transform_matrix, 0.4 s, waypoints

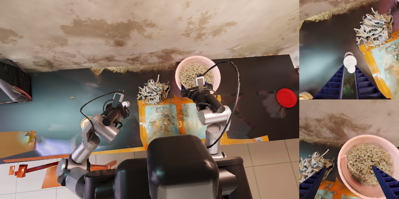R 437 -227 215, 80 11 -59, 14 -99 1, 103. L 358 169 174, 53 -22 -82, -40 -92 -1, 24. Camera 141 39 1121, 24 -3 -97, -10 -99 0
right matrix: 0.588 0.143 0.796 0.437 0.091 -0.990 0.111 -0.227 0.804 0.007 -0.595 0.215; gripper: 0.103
left matrix: 0.750 -0.396 0.530 0.358 -0.329 -0.918 -0.222 0.169 0.574 -0.008 -0.819 0.174; gripper: 0.024

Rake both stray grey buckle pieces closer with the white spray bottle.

left matrix: 0.729 -0.631 0.265 0.322 -0.592 -0.775 -0.219 0.094 0.344 0.002 -0.939 0.131; gripper: 0.000
